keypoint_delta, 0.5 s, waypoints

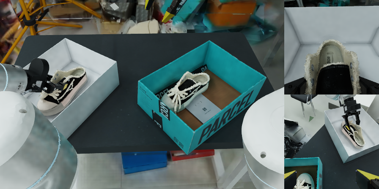R 53 429 706, -40 86 -30, -58 1 81, 83. L -331 708 648, 39 69 61, 84 0 -55, 65. Camera 801, 1 77 64, 100 -1 0

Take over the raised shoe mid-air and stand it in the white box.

R499499500504501496498500503 L498507502519499485489500509
